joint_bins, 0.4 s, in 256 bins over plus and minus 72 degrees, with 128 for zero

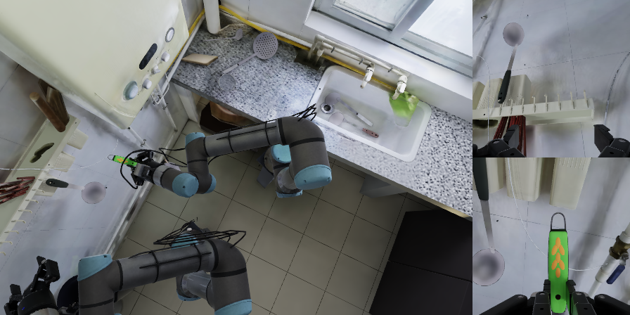R joints 143 -91 108 -162 -116 188, 361 203 606, 79 32 -52, 45 -88 15, 20. L joints 144 -116 78 -95 -128 33, 223 561 893, 82 7 -57, -9 100 0, 88. Camera -74 72 1764, 15 -14 -98, -70 -72 0

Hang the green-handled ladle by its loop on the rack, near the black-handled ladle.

143 155 96 120 108 137 1 128 128 128 128 128 128 255
